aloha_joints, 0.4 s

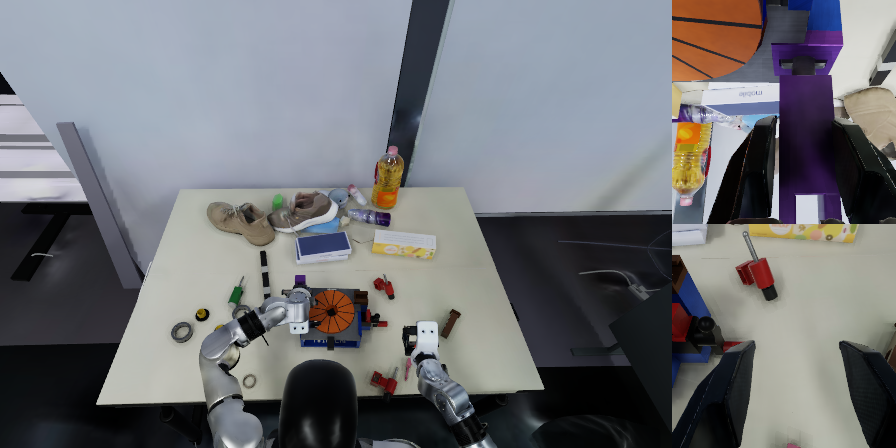R joints -2 -71 -10 -34 90 35 -31, 316 -224 129, 89 9 -45, 10 -100 0, 47. L joints -85 45 -59 7 56 -29 -69, 402 88 130, 68 4 -73, -8 100 -1, 28. Camera -84 -17 987, 66 2 -75, 7 -100 3
[-1.488, 0.787, -1.029, 0.116, 0.970, -0.499, -1.213, 0.33, -0.038, -1.234, -0.182, -0.599, 1.572, 0.615, -0.533, 0.55]

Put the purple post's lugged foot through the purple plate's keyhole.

[-1.461, 0.776, -1.043, 0.115, 1.002, -0.479, -1.191, 0.00, -0.038, -1.234, -0.182, -0.599, 1.572, 0.615, -0.533, 0.57]
